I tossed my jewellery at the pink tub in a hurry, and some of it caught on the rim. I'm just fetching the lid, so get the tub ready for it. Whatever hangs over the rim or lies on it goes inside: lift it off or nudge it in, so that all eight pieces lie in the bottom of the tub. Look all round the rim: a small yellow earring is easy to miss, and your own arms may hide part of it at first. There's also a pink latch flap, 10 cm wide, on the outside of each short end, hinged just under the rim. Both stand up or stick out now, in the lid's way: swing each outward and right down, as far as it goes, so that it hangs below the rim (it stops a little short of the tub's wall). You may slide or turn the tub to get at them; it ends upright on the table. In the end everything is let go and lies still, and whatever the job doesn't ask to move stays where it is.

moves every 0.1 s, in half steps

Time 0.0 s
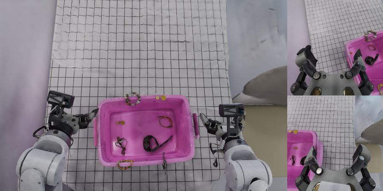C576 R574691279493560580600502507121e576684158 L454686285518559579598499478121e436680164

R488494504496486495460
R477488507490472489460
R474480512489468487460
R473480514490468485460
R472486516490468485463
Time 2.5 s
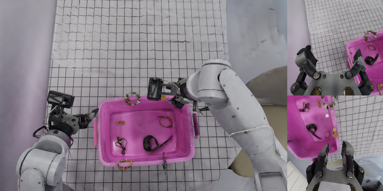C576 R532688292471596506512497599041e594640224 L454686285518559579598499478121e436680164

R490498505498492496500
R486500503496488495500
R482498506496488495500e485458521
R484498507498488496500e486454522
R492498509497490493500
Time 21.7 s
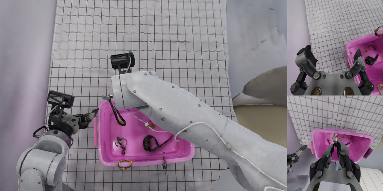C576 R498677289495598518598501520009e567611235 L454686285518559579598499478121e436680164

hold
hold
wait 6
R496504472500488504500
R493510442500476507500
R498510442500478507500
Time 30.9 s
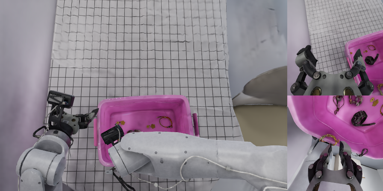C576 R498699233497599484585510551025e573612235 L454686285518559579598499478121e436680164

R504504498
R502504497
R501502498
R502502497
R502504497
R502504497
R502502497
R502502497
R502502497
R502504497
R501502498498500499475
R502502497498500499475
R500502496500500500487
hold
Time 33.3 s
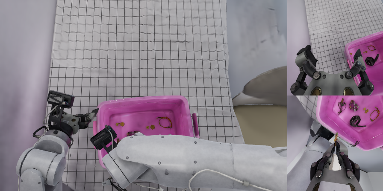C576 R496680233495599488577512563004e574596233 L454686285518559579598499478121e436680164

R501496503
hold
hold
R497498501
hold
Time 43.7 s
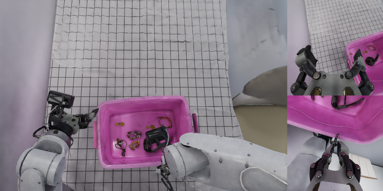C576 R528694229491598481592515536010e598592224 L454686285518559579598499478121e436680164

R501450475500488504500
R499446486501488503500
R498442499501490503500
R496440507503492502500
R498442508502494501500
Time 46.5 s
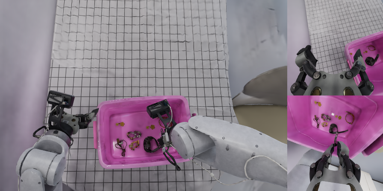C576 R527697256481598505590515541010e600595224 L454686285518559579598499478121e436680164

R501576503505504503500e510568511
R500548500
R501548503503504502500
R500560512508504502500
R503572502505504503500
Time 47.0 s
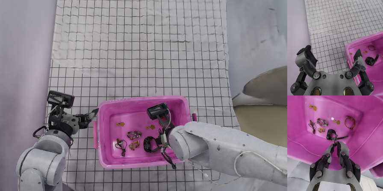C576 R526711258479597512591515539010e601607226 L454686285518559579598499478121e436680164

R503550499
R503540499502502501500
R501538505504502500500
R500538500502502501500e503538499
R501530498502502501500e505534496
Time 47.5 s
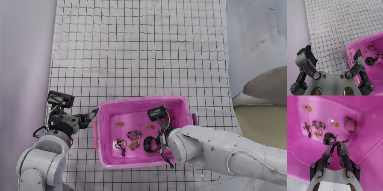C576 R526721258478596515591515538010e600614226 L454686285518559579598499478121e436680164

R500524500
R502520501502502501500
R501516503
R502516501502502501500
R501516503
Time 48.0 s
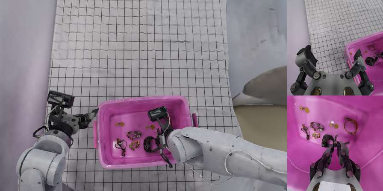C576 R526725259477596517592516537010e600618226 L454686285518559579598499478121e436680164

R502518501
R502512501
R501506498
hold
hold
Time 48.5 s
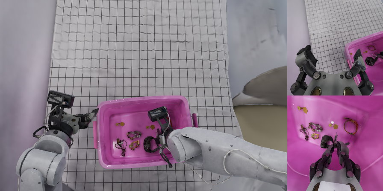C576 R526727259477596517592516536010e600619226 L454686285518559579598499478121e436680164

R500502500502500501540 L516502486497498501460
R500502500502500501540 L532504475495496501460
R502500497500500500530 L546506467493498500460
R501500498500500500511 L546504467496498500460
R507470504495504497500 L539504470496498500469
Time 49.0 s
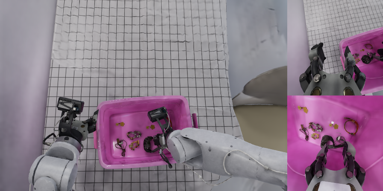C576 R527726258478596516592516536050e600619226 L461687279515562577598500481057e440680161

R514442508491508492500 L535506472496498500484
R510434518492508493500 L530504478496498500495
R513432517492508493500 L531504477
R517434515491510492500 L531502477496498500500
R511440516492508493500 L530504478
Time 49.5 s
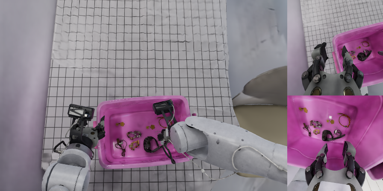C576 R531712260486599507596512527050e600609226 L468688273513565575599499484046e443680158

R518458516492510493500 L531502479496500500500
R526470516494512491500 L528504477495498501500
R526478516495512492500 L526502481
R514486511498508496500 L520502486
R514492508498508496500 L514502488498500499500
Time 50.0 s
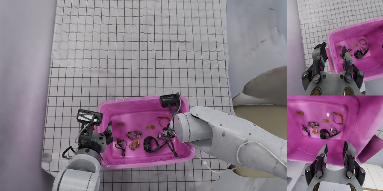C576 R536706263492600503598508518050e600605226 L473689269512567573599500485046e446680156

R515494507496506495500 L514500488497498501500
R514494508498506496500 L514500488e523498493
R512494507498506496500 L515500490e524496491
R513496506497506498500 L513502489497500498500
R512496507498506496500 L513502489
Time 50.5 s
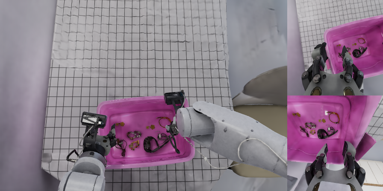C576 R539705264495600499599505513050e599604226 L476689267511569572599499486046e449679154

R510496506e487478502 L511500493
R504496505e489480503 L508500495
R504496505
hold
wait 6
L496522500500494500500
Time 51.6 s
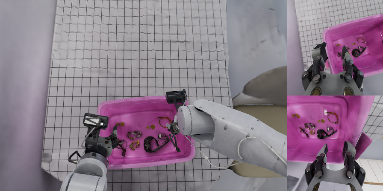C576 R540704264496600499599504512050e598601226 L477690266511568572599499487046e450679153

L493542500500490500500
L483542494497488501500
L469524493497484501500
L461510495499482502500
L458506496499482502500
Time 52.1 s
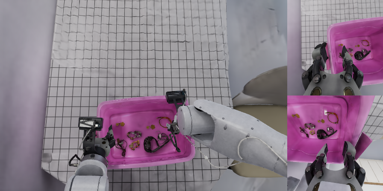C576 R540704264496600499599504512050e598601226 L472695266501568573600499499045e451678149

L460510497499484502500
L470516496497488501500
L483522497497492501500
L493524500500494500500
L498530499
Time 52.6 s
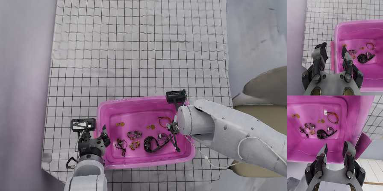C576 R540704264496600499599504512050e598601226 L467699265495568573600499508045e451677147

L499530497e484500500
L498524499497498501500e483502501
L500518500
L504514500
L503516502
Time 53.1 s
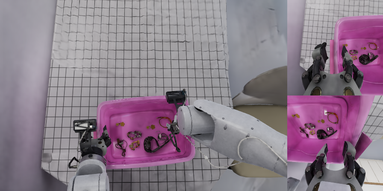C576 R540704264496600499599504512050e598601226 L467703265494569572600499509045e450677146

L504518500
L503516499
L503510499
L501506498
hold
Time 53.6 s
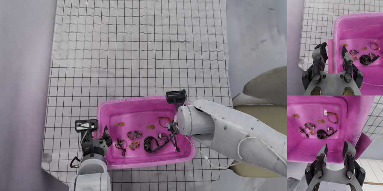C576 R540704264496600499599504512050e598601226 L468705265494569572600499509045e450677147

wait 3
L503464499500506500500
L504424500500512500500
L524420510504520500500
L544444513504528500500
L541492506501522498500
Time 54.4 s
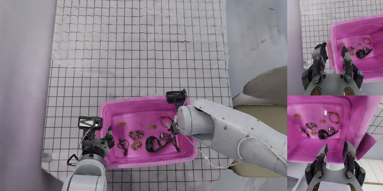C576 R540704264496600499599504512050e598601226 L474694265505569572600499493045e448678151

L529518506503510499500
L497526501499496502500
L474518496497486501500
L462516493497482501500
L458516493497482501500
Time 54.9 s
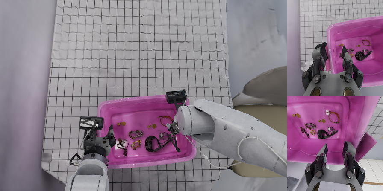C576 R540704264496600499599504512050e598601226 L473696266503568573600498498045e448678149

L462518493496484502500
L466516494498486503500
L480520495497490501500
L487528494497494501500
L491534495496496502500
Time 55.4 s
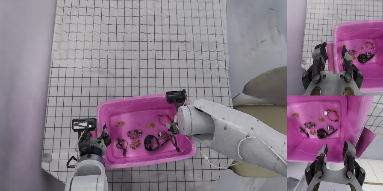C576 R540704264496600499599504512050e598601226 L468699266495567574600499507045e449677147

L495536492495496501500
L499532495496496500500
L501528494
L506526494
L508522495
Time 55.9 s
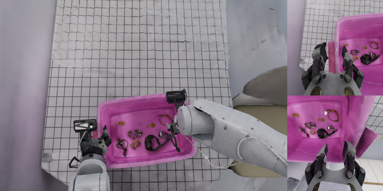C576 R540704264496600499599504512050e598601226 L467705266493568573600500510046e449677146

L508518498
L508514498
L505508499
L505504499e493502503
L504502498
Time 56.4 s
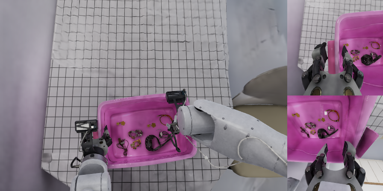C576 R540704264496600499599504512050e598601226 L467707265493568573599499510046e449677146

L505502499
L504500500
hold
hold
hold
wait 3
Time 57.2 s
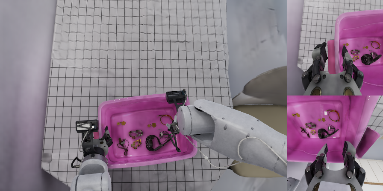C576 R540704264496600499599504512050e598601226 L468707265493569572600499510046e449677146

R500488500 L500500500500500500466
R501474503500496500500 L500500500500500500466
R501478503 L500500500500500500472
R501480505 L498504499493500500472
R502480501499498497500 L498506499488500500473
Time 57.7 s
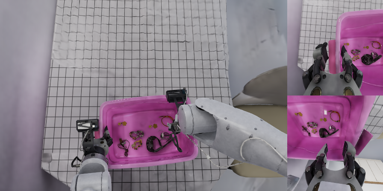C576 R541700264497600499599504513050e598598226 L468707265494571570600499509040e449677147

R502478504e490472497 L497506501488500500490
R502486504 L497504501494500499490
R507492504 L497504501494500499490
R510496503 L496506500491498499490
R512496503501500498500 L496508500491498499490
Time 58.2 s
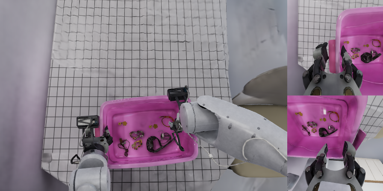C576 R542697265498600499599502514050e597595225 L469708265495576565600499509039e450678151

R515496507 L496508500493498500490
R513496506499502497500e494484499 L497508498493500500490
R508498502e493486500 L497508498
R502498504 L496506500
L495506497
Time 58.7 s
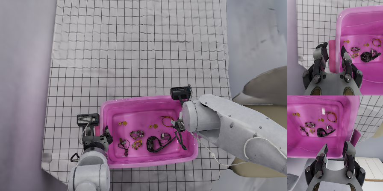C576 R544697266499600499599501513050e597593225 L469708265496578563600499508039e451679154

L495506497
L497506498
L497506498
L497506498
L497504498
L497504498
L497506498
L497506498
L497504498
L497504498
L498512496488498500490
L499518497479498499490
L499516497484500500490
L498510499493500500490
L497506498497498501477
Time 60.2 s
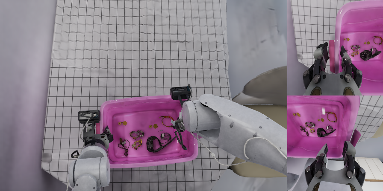C576 R544697266499600499599501513050e597593225 L469710265496583555600498509036e453680158

L497504498499498502477
L497504498499500502477
L497504498
L497504498
L497504498
L497504498
L497504498
L497504498
L497504498
L497504498
L497504498
L498510499
L501514498
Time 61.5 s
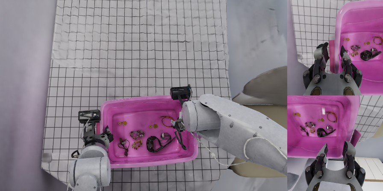C576 R544697266499600499599501513050e597593225 L469710265496583556600499509034e453680158

L499514497
L498510496497498501477
L495506497499498502484
L494504499499498502489
L495504497499498502489
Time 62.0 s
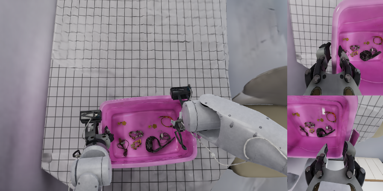C576 R544697266499600499599501513050e597593225 L470711265496583555600499509021e453680158

L495504497499498502489
L494504499
L494504499
L495504497
L495504497
L495504497
L495504497
L495504497
L495504497
R518508501500504500500 L495504497
R536516503502508501500 L495504497
R546512502500506500500 L495504497
R542508497 L495504497
R535506500 L495504497
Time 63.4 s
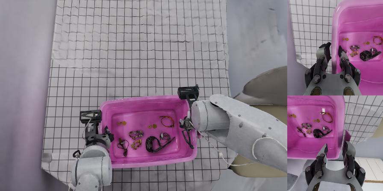C576 R550699267498600499599502511049e601594223 L470711265496583555600499509021e453680158

R538508502 L495504497
R531512503 L495504497
R528516503 L494504499
R522524502 L492504498
R519532500 L492502498
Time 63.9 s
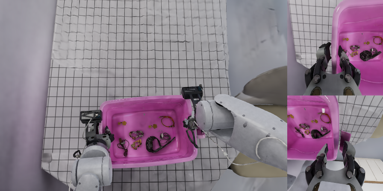C576 R554701267498600500599502511048e602594222 L470711265496583555600499509021e453680158

R514534499 L492502498
R512532496 L492502498
R509530494 L492502498
R502526492 L494502499
R501524491 L494502499
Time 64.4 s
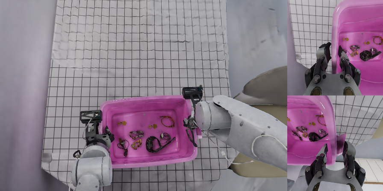C576 R555706268499600501600501509050e602597223 L470711265496583555600499509021e453680158

R499524490 L492502498
R495520492 L494504499
R494514494 L494504499
R496508495 L497502498
R496504495 L497502498
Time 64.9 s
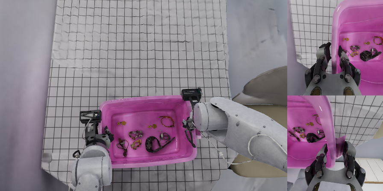C576 R555709268500600500600500509051e601599224 L470711265496583555600499509021e453680158

R496504495 L497502498
R496504495 L497502498
R496502495 L497502498
R496502495 L497502498
R498502496 L498502499
R498502496 L498502499
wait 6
R498506499500500500470
R496512500500500500470
R496514500500500500478
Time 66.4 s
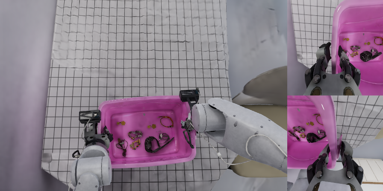C576 R554710267499600500600501510034e601600225 L469712265495583555600500510021e453680158

R503512502500502500489
R504510500500502500488
R504510500500500500488
R500500500
R500500500
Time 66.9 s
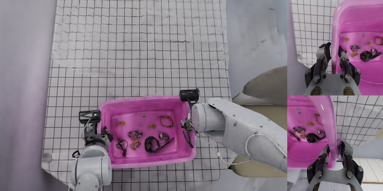C576 R554710267499600500600501509034e601600225 L469712265495583555599500510021e453680158

R504492500
R504492500
R503496499
R503496499
R502496501
R503496502500500500523 L501502498500502500528
R503496502500500500523 L501502498500502500528
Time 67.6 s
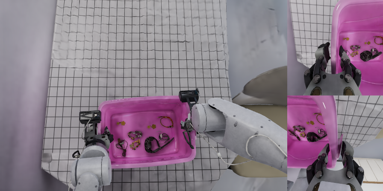C576 R553710266498600499599502510045e601600225 L469712265495584554600500509035e453680158

R504496505501502498517 L502498501500500500520
R506496506 L501492505
R505468503 L501458505514504499500
R503440502 L503424507523510500500
R502424501 L503414502525512501500
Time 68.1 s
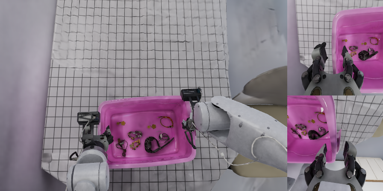C576 R554702266499600498600501510056e602595223 L469703265497578562600499505047e451679156

R502422501 L503412502528512501500
R508422502502502501500 L488420516523514500500
R516422505 L471430532519516500500e484504514
R520442505 L462448535513510501500e493506524
R517464506 L469468528507504500500
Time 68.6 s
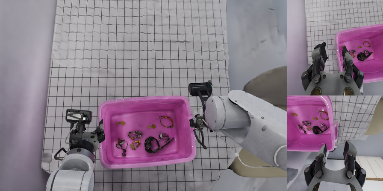C576 R556685266498600499600502509056e605586217 L465687271506567574600499493047e447680156

R517478503 L479480520
R512482503 L481484516504502500500
R511486502 L486486515
R511488502 L486488512503502499500
R511488502 L489490510503504499500
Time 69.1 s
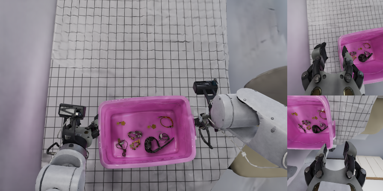C576 R559681266498600499600502509056e606584215 L462684274508565575600499490047e445680160

R511488502 L487492511
R509490501 L488490512502502501500
R506494501 L492492509
R504498500 L495496504e508500502
Le510500499
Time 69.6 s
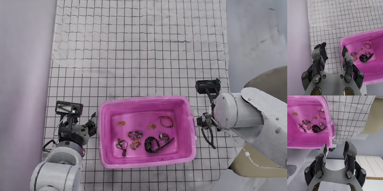C576 R560680266498600499600502509056e607583214 L460683276509565576599499489047e445681161

hold
hold
hold
hold
hold
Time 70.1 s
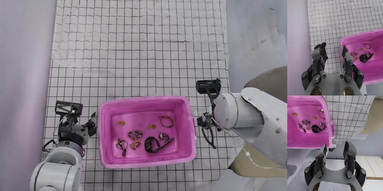C576 R560680266499600499600501509056e607583213 L460683276509565576599499489047e445681161

hold
hold
hold
hold
hold
